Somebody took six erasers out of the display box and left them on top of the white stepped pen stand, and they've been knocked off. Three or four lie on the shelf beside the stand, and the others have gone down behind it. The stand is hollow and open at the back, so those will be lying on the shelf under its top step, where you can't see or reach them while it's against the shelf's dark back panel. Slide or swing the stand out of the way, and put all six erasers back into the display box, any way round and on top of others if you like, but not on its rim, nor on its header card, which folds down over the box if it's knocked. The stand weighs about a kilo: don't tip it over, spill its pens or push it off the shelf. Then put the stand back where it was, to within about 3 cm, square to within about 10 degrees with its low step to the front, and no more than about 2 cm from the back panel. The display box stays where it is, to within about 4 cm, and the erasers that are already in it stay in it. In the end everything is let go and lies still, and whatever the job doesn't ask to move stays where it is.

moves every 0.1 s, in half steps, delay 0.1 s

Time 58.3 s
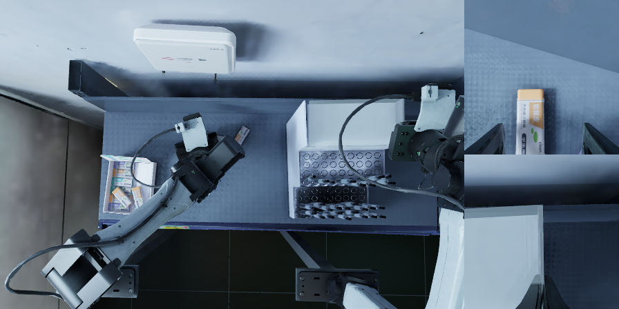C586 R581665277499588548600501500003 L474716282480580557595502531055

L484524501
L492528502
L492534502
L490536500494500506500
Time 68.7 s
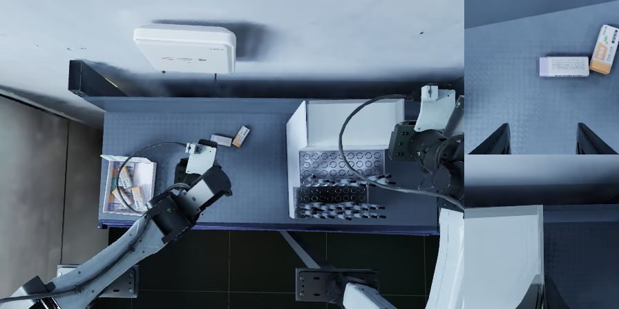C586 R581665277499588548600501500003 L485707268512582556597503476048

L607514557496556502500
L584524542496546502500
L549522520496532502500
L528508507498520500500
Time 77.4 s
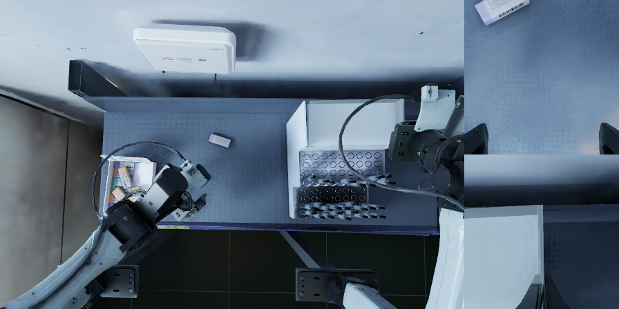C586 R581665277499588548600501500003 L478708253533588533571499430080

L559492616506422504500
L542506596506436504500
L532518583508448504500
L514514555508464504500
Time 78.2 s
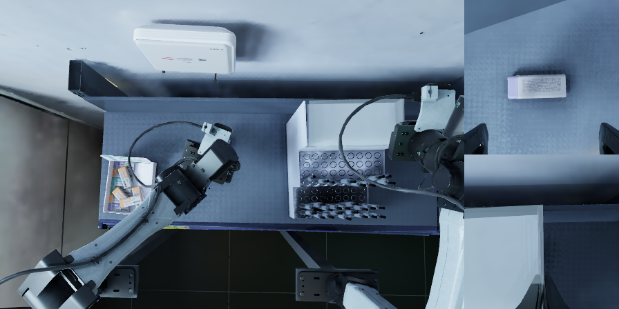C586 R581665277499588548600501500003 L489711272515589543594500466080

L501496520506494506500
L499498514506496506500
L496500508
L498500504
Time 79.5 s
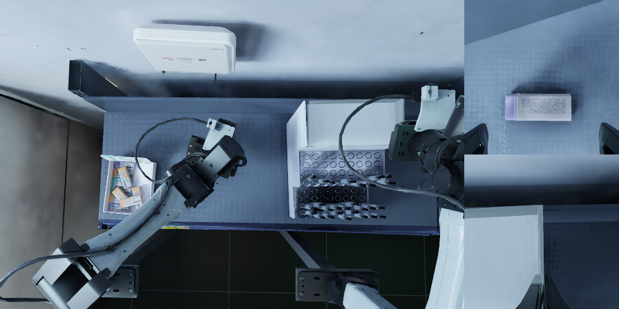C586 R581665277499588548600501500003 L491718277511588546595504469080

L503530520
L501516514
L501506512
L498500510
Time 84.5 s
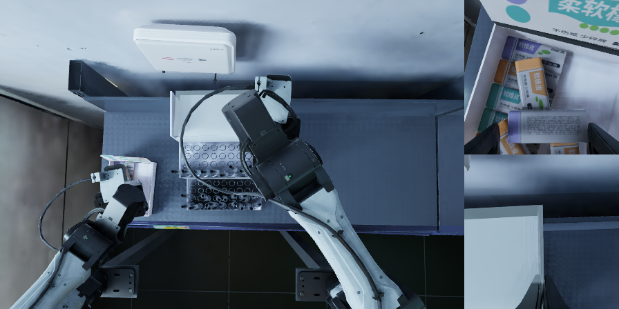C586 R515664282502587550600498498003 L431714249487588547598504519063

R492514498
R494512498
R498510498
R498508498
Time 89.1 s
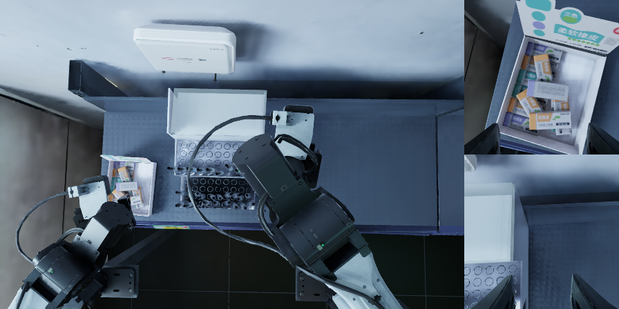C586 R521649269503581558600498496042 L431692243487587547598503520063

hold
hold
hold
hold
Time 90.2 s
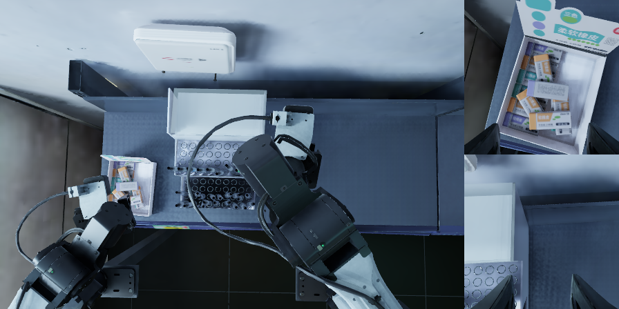C586 R521649268503581558600498496042 L431692243487587547598503520062

done
